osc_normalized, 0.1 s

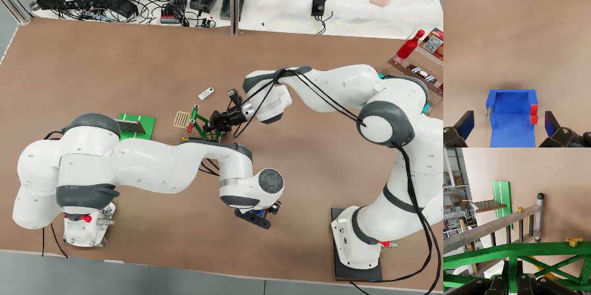R 329 89 132, -26 85 -46, -5 -49 -87, 11. L 38 -124 92, 1 0 -100, 33 94 0, 88. Camera -186 -4 1162, 39 2 -92, 8 -100 1

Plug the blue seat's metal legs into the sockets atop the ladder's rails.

[0.000, 0.000, 0.000, 0.000, 0.000, 0.000, 0.99, 0.003, 0.001, -0.001, 0.000, 0.000, 0.000, -1.00]
